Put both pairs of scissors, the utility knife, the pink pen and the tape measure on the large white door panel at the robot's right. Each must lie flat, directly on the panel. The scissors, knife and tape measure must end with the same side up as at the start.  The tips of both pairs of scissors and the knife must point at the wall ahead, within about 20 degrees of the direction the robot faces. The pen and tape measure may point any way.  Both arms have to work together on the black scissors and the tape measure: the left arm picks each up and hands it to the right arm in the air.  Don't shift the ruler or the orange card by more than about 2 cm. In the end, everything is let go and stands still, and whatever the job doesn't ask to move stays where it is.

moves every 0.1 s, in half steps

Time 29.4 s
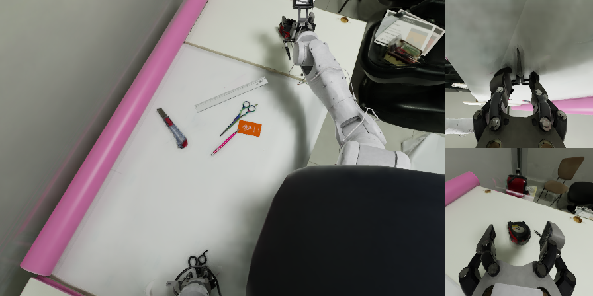C568 R569696467499527596600500501096e598684333 L477728243498595530400500493027e452629158

L500502500501500502467
L502500499500500500481
L502498499500500500488
L502498499500500500488
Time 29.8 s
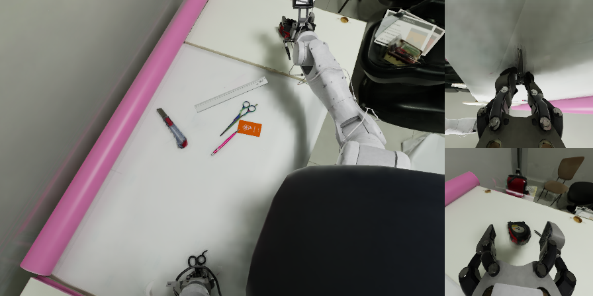C568 R569696467499527596600500501096e598684333 L477728242498595530400500493013e452629158

L502500499500500500488
L500500500
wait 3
L488480507
L475460512
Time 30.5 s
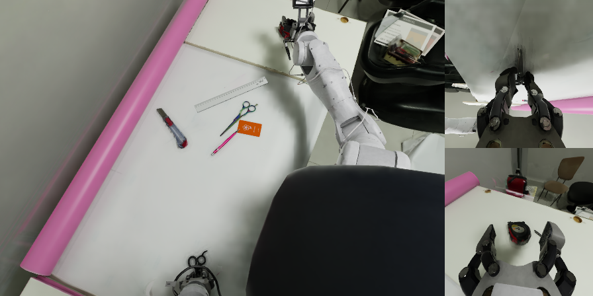C568 R569696467499527596600500501096e598684333 L476725243499596529400501493013e452628158

L462438531504504502490
L458428543505508504490
L469434558508514507490
L484446565510518506490
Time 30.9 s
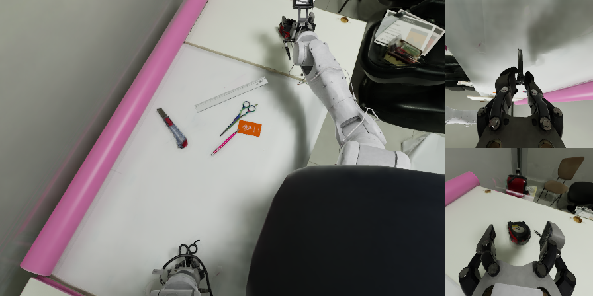C568 R569696467499527596600500501096e598684333 L470713251499594533400498501013e452624159

L499460563507520505490
L503466561508520507490
L509472559508522507490
L510476561508522507490
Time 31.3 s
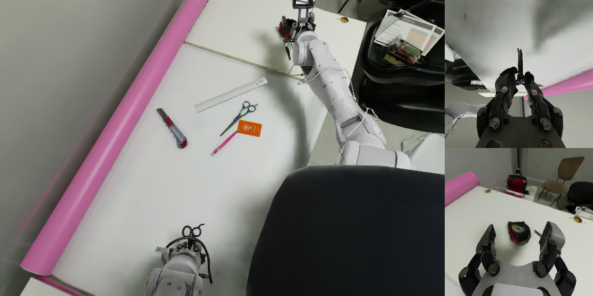C568 R569696467499527596600500501096e598684333 L472707263501593538402494517013e451622167

L513480562508524507490e495478551
L516482563509524508490e498474552
L507490535506512506490
L505492529505510504490
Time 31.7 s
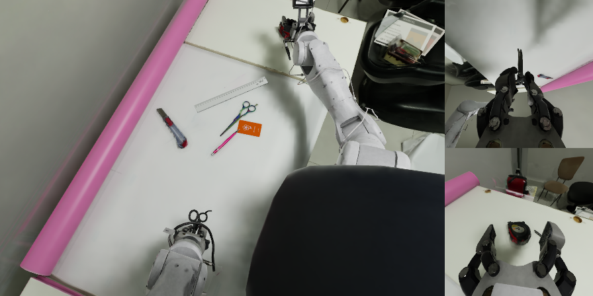C568 R569696467499527596600500501096e598684333 L475704273503591542405490529013e450619175

L508490537505514504490
L511488540505516504490
L504492523504508502490
L502494520504506502490
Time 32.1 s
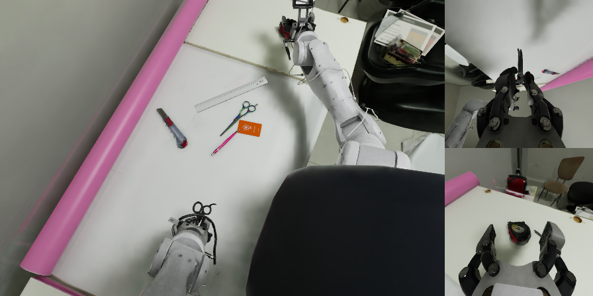C568 R569696467499527596600500501096e598684333 L478703278505590544408487537013e450619180

L501494522504508502490e503486517
L503494521504508502490e502486520
L500494516502504503490
L502496515504504502490
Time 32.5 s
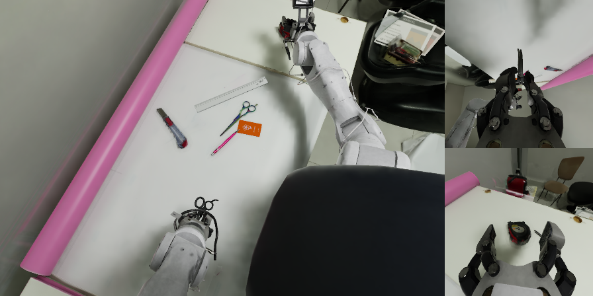C568 R569696467499527596600500501096e598684333 L479702282506589546410485541013e450617183

L503494517504506502490
L503496517501506502490
L502496515
L498496508
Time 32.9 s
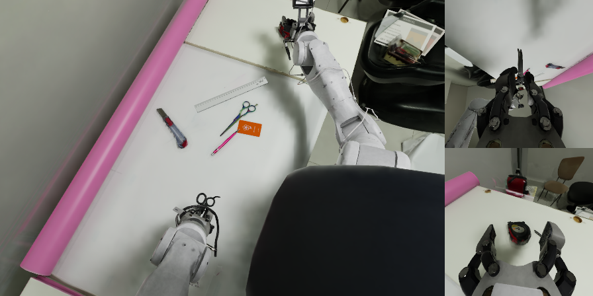C568 R569696467499527596600500501096e598684333 L479701284507588546411484543013e450617185

L498498504
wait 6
R478494499500494500500e498500504
R420478493499480503500e493496508
R335452478501458506500e488490519
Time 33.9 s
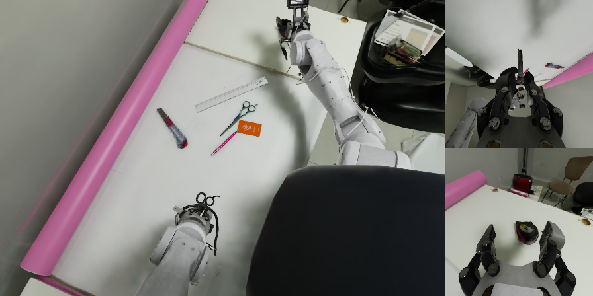C568 R558694466489528595599502511096e597684334 L479701285506588546411484543013e451617185

R262424448501436506500e484484528
R214410402502418503500e481478534
R194400342503404498500e478472538
R318440390502442496500e486482524
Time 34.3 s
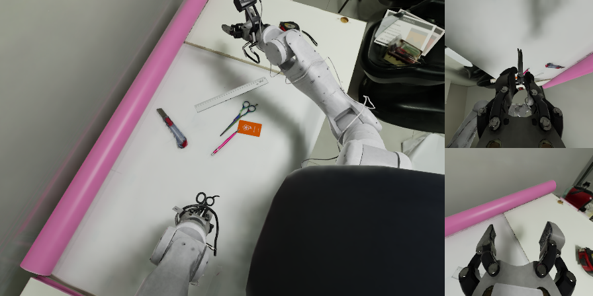C568 R504678444439528574578503563096e593679340 L479701285506588546411484543013e451617185

R330444354505436493500e485478525
R284446251506402483500e481468534
R354452316508432491500e486476524
R397474298510432485500e488474523
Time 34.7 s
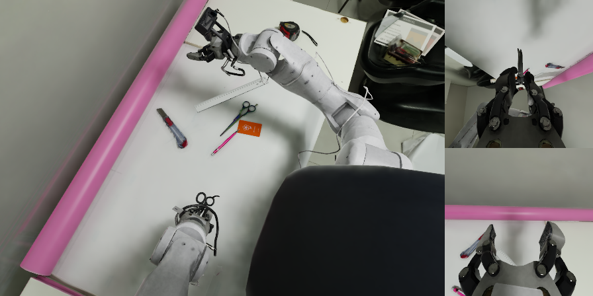C568 R472670405412533535535495593096e591675345 L479701285506588546411484543013e451617185

R398496201515402470500e486462531
R440492290512432481500e490472522
R485510303516436479500e491472521
R519536234523410468500e492460526
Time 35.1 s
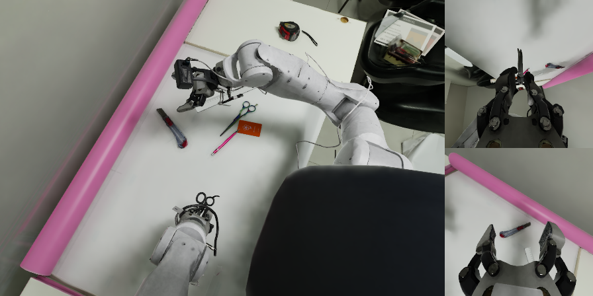C568 R462672355414549486476484596096e589668350 L479701285506588546411484543013e451617185

R561550215527398466500e493454527
R594556272526410469500e495456524
R607552325523424473500e497462518
R601544375519440477500e498468513
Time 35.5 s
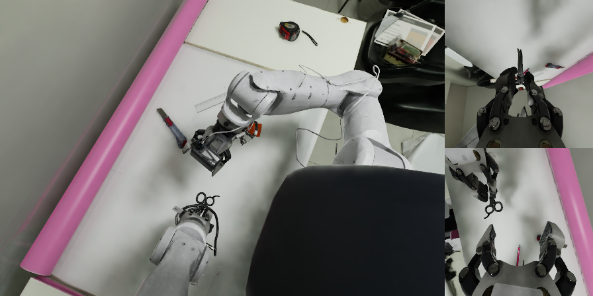C568 R481683310448570452421482559096e588661355 L479701285506588546411484543013e451617185

R582532418514456485500e501476509
R550518455509474492500e501486506
R519506485503490498500e499494503
R505500497
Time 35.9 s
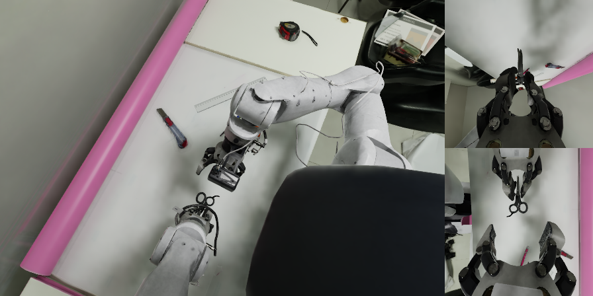C568 R489686301459575448412483545096e588658356 L479701285506588546411484543013e451617185

hold
hold
hold
R491520484500500500482
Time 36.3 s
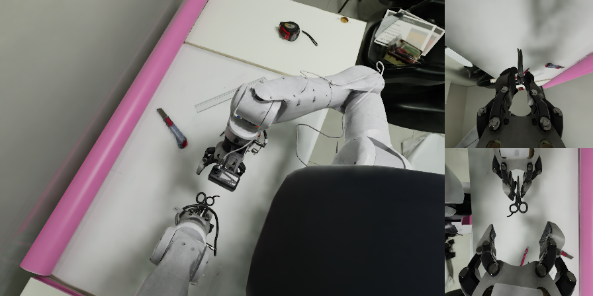C568 R489687301459576449412483545092e587659355 L479701285506588546411484543013e451617185

R481540472500500500482
R480544465499498498489
R481536472
R482528478
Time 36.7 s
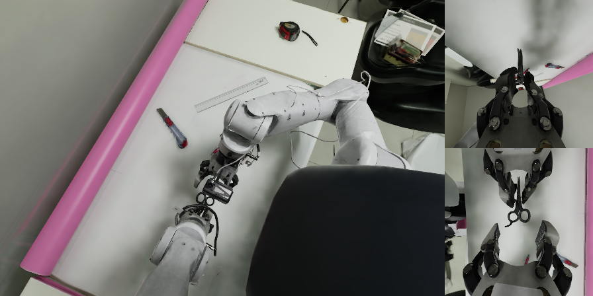C568 R485695296460576449412483544078e582667352 L479701285506588546411484543013e451617185

R490516487e490504499
R492512491e492498502
R492516493
R490514490
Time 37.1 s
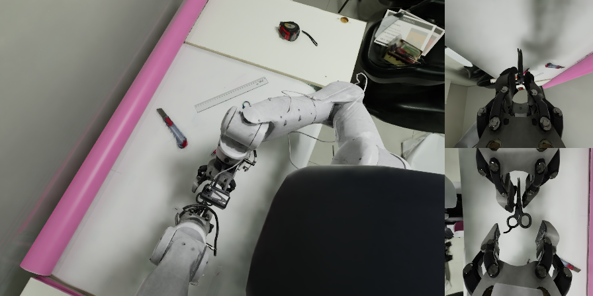C568 R484698293460576449412483544078e580669352 L479701285506588546411484543013e451617185

R492512491
R494510494
R495510496
R494510494
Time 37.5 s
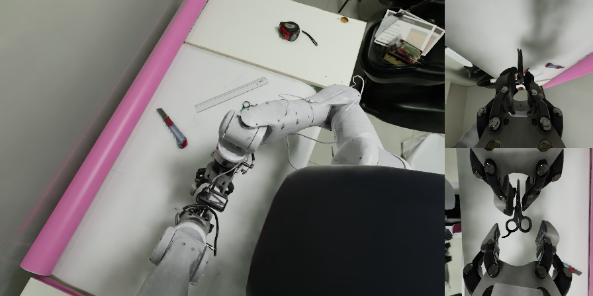C568 R482700292460576449412483544078e579671351 L479701285506588546411484543013e451617185

R494512494
R495510496e496494505
R499504498e499490505
R499502503
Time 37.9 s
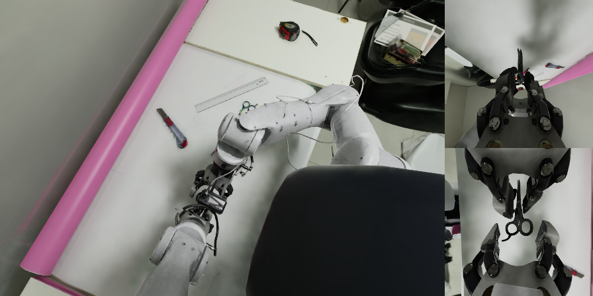C568 R482701291460576448412484544078e579671351 L479701285506588546411484543013e451617185

hold
hold
R498500501500500500460
R498500501500500500460
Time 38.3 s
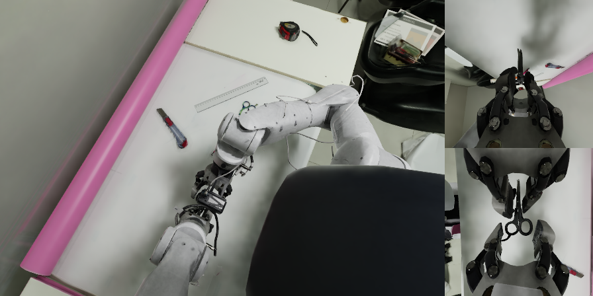C568 R482701291460576448412483544060e579671351 L479701285506588546411484543013e451617185

R500500500500500500460
R500500500500500500460
R500500500500500500460
R500500500500500500460
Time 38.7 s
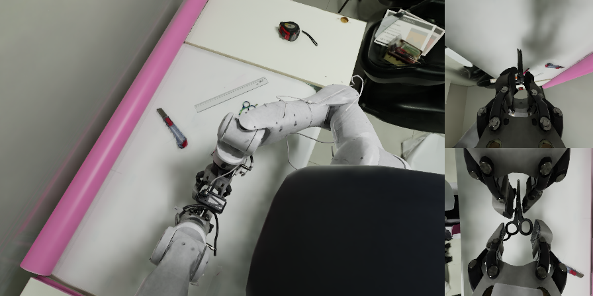C568 R482701291460576448412483544056e578671351 L479701285506588546411484543013e451617185

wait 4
L502500499502502499528
L502500499502502499528
L499500498500500500522
L499502498500500500505
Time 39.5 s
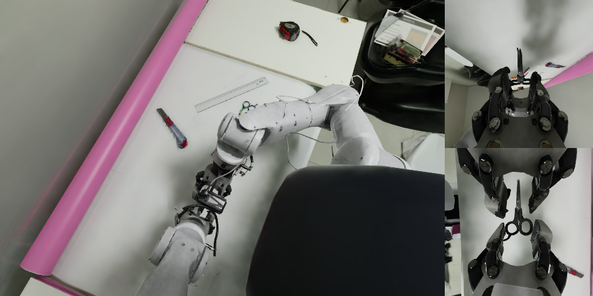C568 R482701291460576448412483544056e578671351 L479701285507588547412484544040e450617184

hold
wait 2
L497482488
L495466475
L487462466
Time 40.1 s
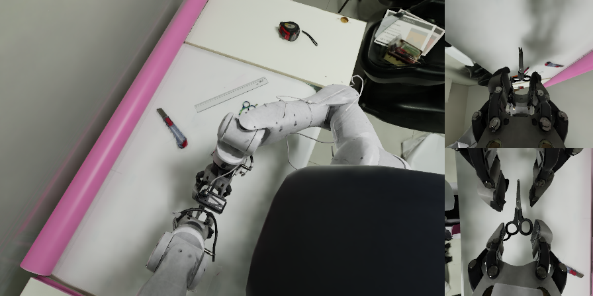C568 R482701291460576448412483544056e579671351 L478697281507588547412484544040e451615179

L480466458
R506500515 L476474454
R515500530 L475478452
R525502550500502500490 L474482451
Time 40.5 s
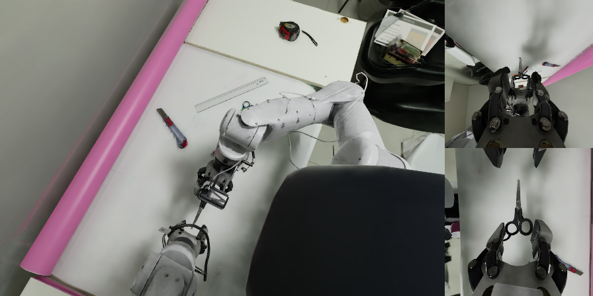C568 R484701295459575448412483544056e582667352 L474692271508588547412484544040e452612168

R530502559499504498490e555426523 L474484451
R530506568501508497490e557410522 L475488457
R528508572502512499490 L478490462
R527508570502514499490 L484492472
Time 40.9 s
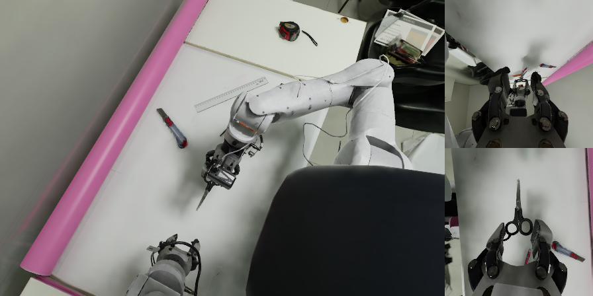C568 R488700308455574450415483550056e593648356 L470690263507588547412484544040e455612158

R528510569502514496490 L488494479
R528512569501514495490 L494496490
R531516574503516494490 L496498498
R524510574501520497490
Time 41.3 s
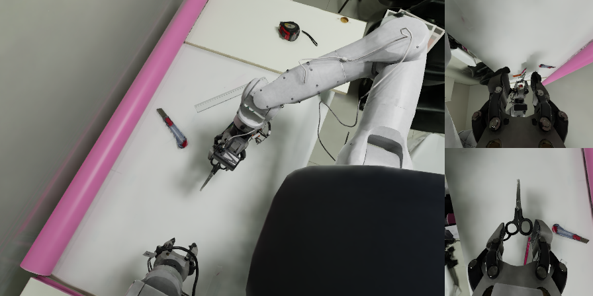C568 R493702322451574455421484560056e594618356 L468689261507588547411484544040e456612155

R520504574502520499490
R519504572500522500490
R518504571500522500490
R518504571500522500490
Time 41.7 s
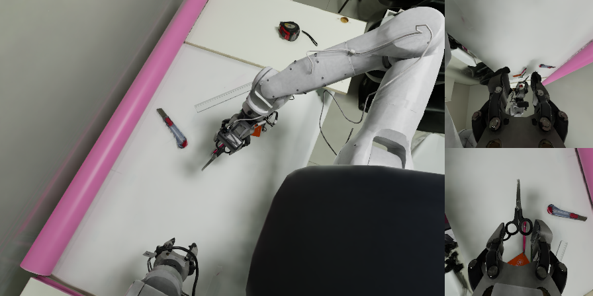C568 R497703336444574462431484571056e596610353 L468689261507588547412484544040e456612155

R516502572498522501490
R518502571498522501490
R518502571498522501490
R518502571500522500490
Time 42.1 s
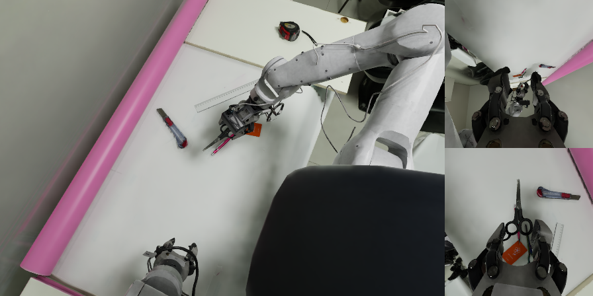C568 R500703350439573470443485581056e597606351 L468689261507588547412484544040e456612155

R516502572500522500490
R515500570498522501490
R515502570498522501490
R518502571498522501490
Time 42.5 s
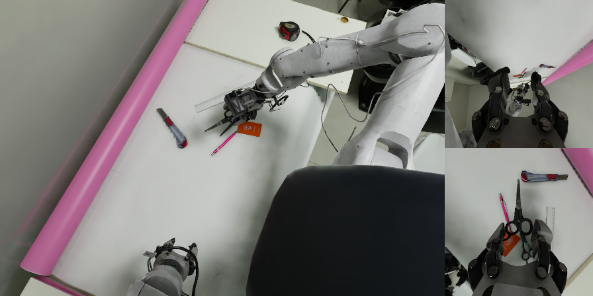C568 R503704364434573479457486589056e598605350 L468689261507588547412484544040e456612155

R518502571498524501490
R518502571500524500490
R518500571500522500490
R518500571498522501490
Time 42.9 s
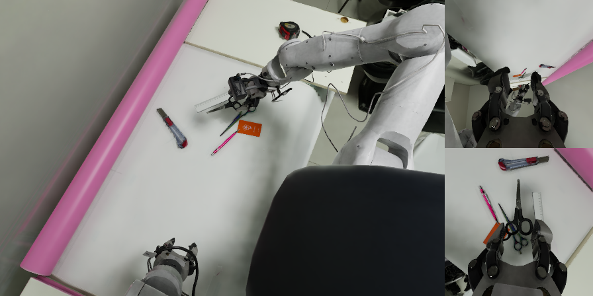C568 R507704378432572490472487595056e598606350 L468689261507588547412484544040e456612155

R517502569498522501490
R516504567498520501490
R517504569498520501490
R519504568497522499490
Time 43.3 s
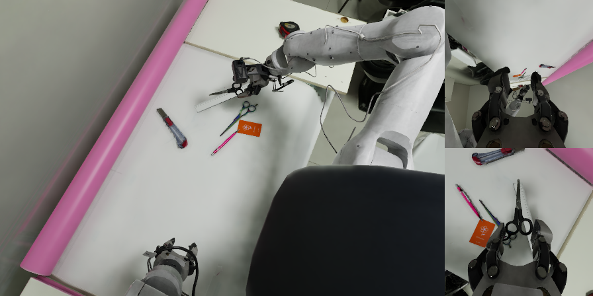C568 R510705392430571500487488598056e599608351 L468689261507588547412484544040e456612155

R520506567497522499490
R518504566498522501490
R519506568497522499490
R519506568499522498490
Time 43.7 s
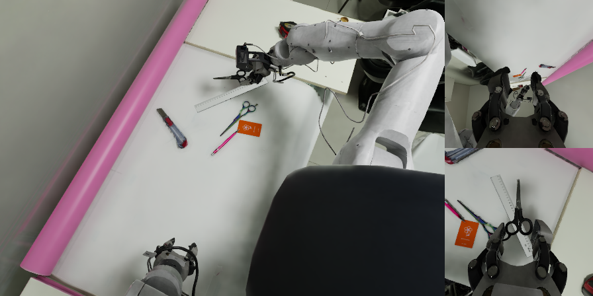C568 R514706406431572510503490599056e598611353 L468689261507588547412484544040e456612155

R516502567498520501490
R516502567498520501490
R517502569498522501490
R516502567499522503490
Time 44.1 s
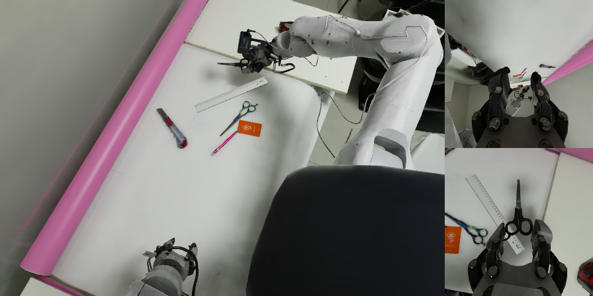C568 R517706420433572519519491598056e598617354 L468689261507588547412484544040e456612155

R517502569499522503490
R517504569498522501490
R515502570498522501490
R514504568498522501490
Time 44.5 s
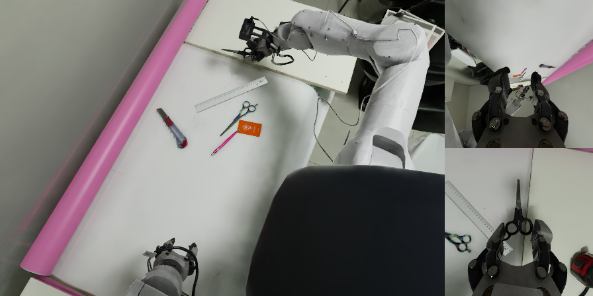C568 R521707434437572529534492594056e597625356 L468689261507588547412484544040e456612155

R514506568499522503490
R513510566499522503490
R513514566499520503490
R505504541499512503490
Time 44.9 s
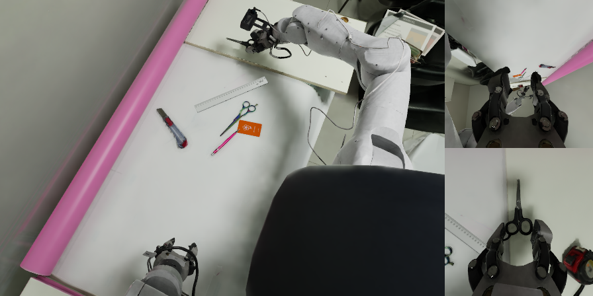C568 R525711446442573536546493588056e595637358 L468689261507588547412484544040e456612155

R502510531500510504490
R504518535501510502490
R503524529499510503490
R497506518499506505490
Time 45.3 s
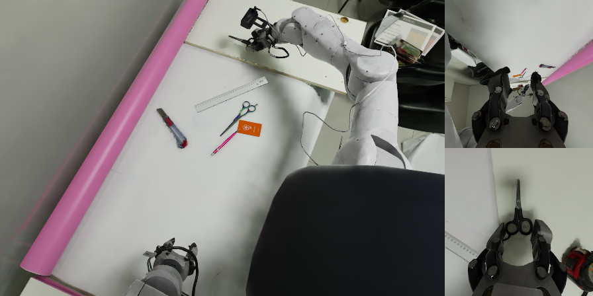C568 R526715452444572540552493585056e592646358 L468689261507588547412484544040e456612155

R498508508
R497514506
R497518502
R497512502
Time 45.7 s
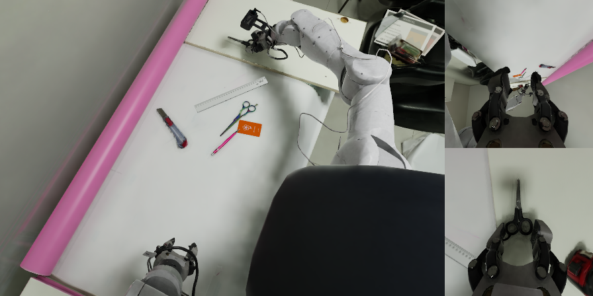C568 R526718453443572540552494585056e590650357 L468689261507588547412484544040e456612155

R499510503501502502490
R499510503
R501512502
R500512500
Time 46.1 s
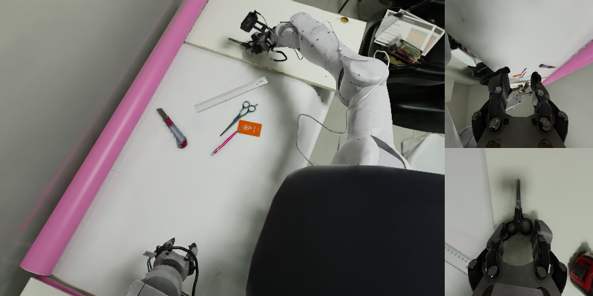C568 R526721453444572541553494584056e589652357 L468689261507588547412484544040e456612155

R498508501
R498504501
hold
hold
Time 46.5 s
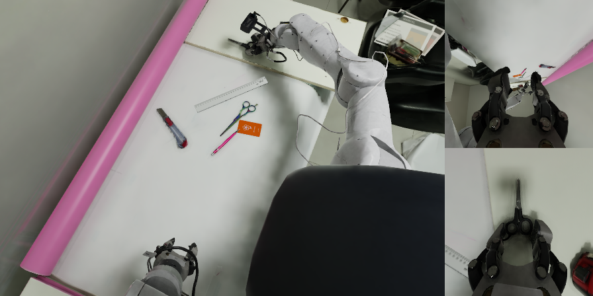C568 R526722453444572541553494584056e588652357 L468689261507588547412484544040e456612155

hold
hold
R500498500500500500522
R500500500500500500522
R500500500500500500518
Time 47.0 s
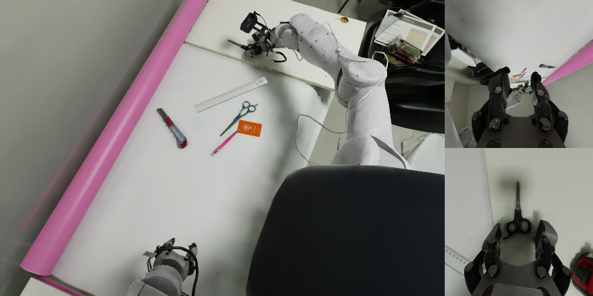C568 R526722453443572541553494584074e588652357 L468689261507588547412484544040e456612155

hold
hold
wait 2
R500474500
R500448500
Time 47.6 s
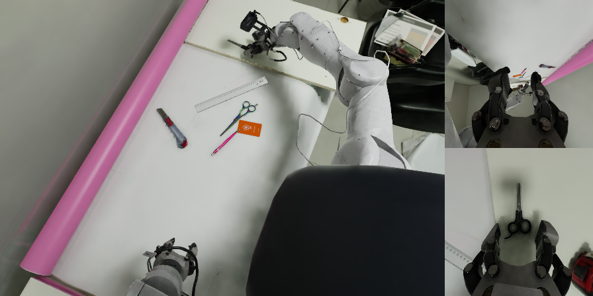C568 R525718453443571541553495584076e590649357 L468689261507588547412484544040e456612155

R499430482501490495500
R495430459501480490500
R493454444500472488500
R492480435499468487500
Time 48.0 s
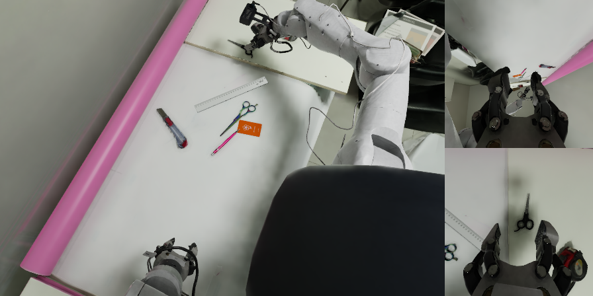C568 R523705445441574532540492591076e595635358 L468689261507588547412484544040e456612155

R492500431499468487500
R490502432502468487500
R492508431501468486500
R490510432499466487500
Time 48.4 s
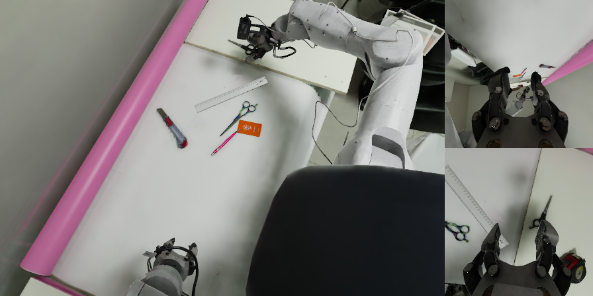C568 R521705431441579519516489598076e596626357 L468689261507588547412484544040e456612155

R489510433500468488500
R489512433500468488500
R489512430497466488500
R486510432498468489500
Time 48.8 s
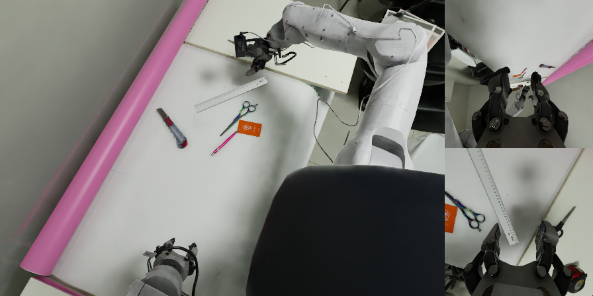C568 R519708417446584504491489599076e597623356 L468689261507588547412484544040e456612155

R485506435501468490500
R486508432501468490500
R484508433499468491500
R484508433498468489500
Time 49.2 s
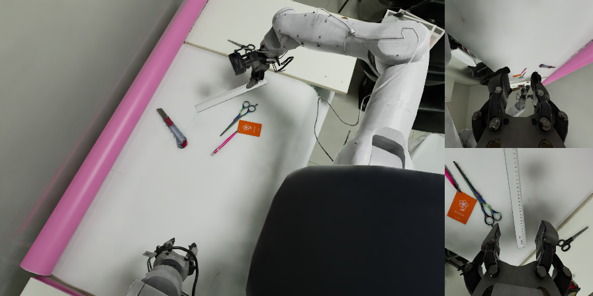C568 R516709403453588493467490594076e596622356 L468689261507588547412484544040e456612155

R484508433500468488500
R485510430499466491500e490494503
R485510430499468491500e486494504
R489510433500468488500
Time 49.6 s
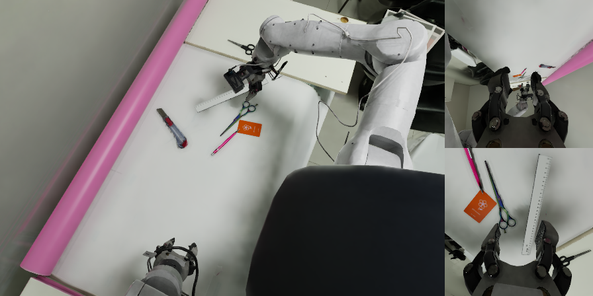C568 R513711390463591483446494584076e595621357 L468689261507588547412484544040e456612155

R489508437500470488500
R488508447500476493500
R489508458500480496500e480486505
R495504475498488497500e476470502
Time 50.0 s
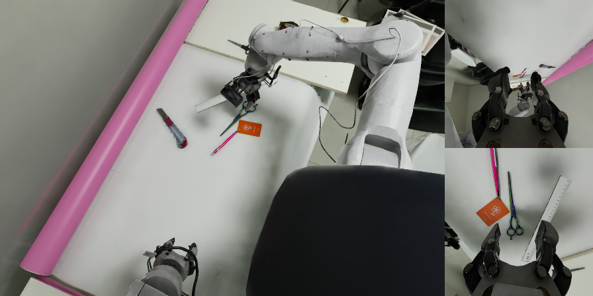C568 R511712380470592477433497574076e593622358 L468689261507588547412484544040e456612155

R501506481501490495500
R500508479501490495500
R495504480500490496500
R497504483501490497500e472466500
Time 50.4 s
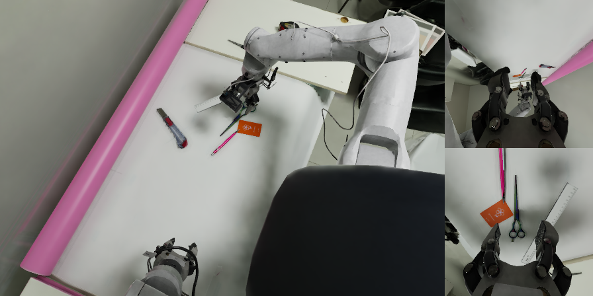C568 R510713376474593475428498569076e590619358 L468689261507588547412484544040e456612155

R498504485501492497500e468458497
R505506488501494495500
R502506487500494496500
R497502488499494498500e473472497
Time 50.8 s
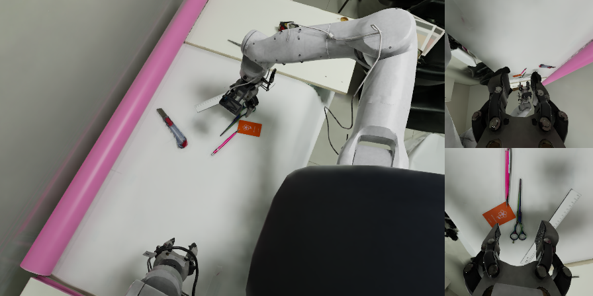C568 R510713373476594474425499566076e585614358 L468689261507588547412484544040e456612155

R497502488499494498500e466462494
R505504497
R505506497
R502504499
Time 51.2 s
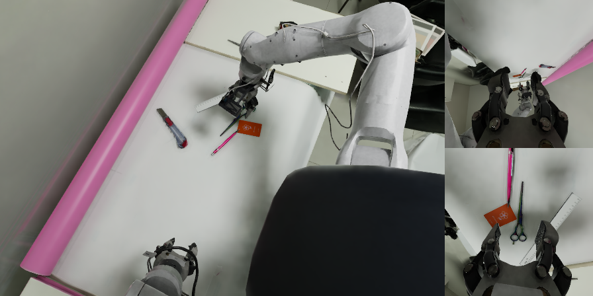C568 R510713372478594473423500564076e582610357 L468689261507588547412484544040e456612155

hold
hold
hold
hold
R497524502501500502460
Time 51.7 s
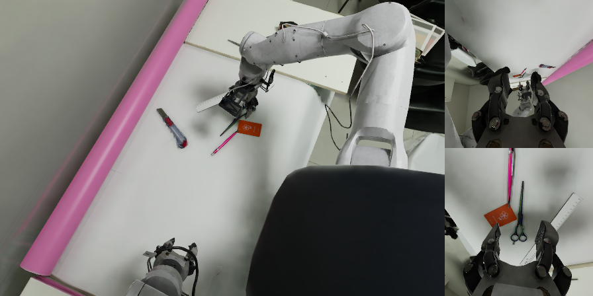C568 R510714373478594474423500564070e581610357 L468689261507588547412484544040e456612155

R497542502501500502460
R502540499499500498467e468502505
R500532500499500498486e460490502
R505530504501500497495
